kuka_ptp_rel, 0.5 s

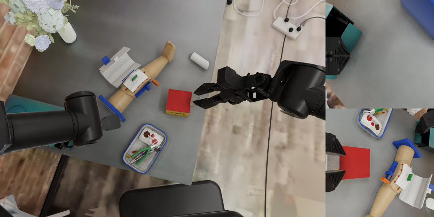R joints -111 -65 124 -115 -69 24 28, 454 -124 124, 16 62 -77, 97 -25 0, 30. L joints -127 31 -150 -120 81 65 2, 387 339 36, 17 44 -88, -97 -9 -23, 0. Camera 190 35 901, 29 -3 -96, -11 -99 0

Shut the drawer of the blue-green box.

R: GRIP(30.0)
L: PTP_REL {A1 -1.94, A2 1.83, A3 -4.27, A4 0.56, A5 -6.89, A6 -2.91, A7 -5.05}
